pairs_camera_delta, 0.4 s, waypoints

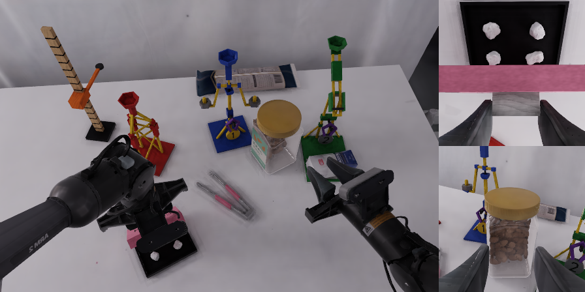R 188 41 625, -43 -61 67, 89 -39 22, 37. L -132 134 655, -3 46 89, -88 41 -24, 34. Camera 707, -4 -57 -82

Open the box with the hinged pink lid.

R: position x=+0 y=+0 z=+0 rotation rx=-0.1 ry=+0.1 rz=+0.0 grip=-1 | L: position x=+1 y=-1 z=-1 rotation rx=-2.0 ry=+0.9 rz=-0.6 grip=-4
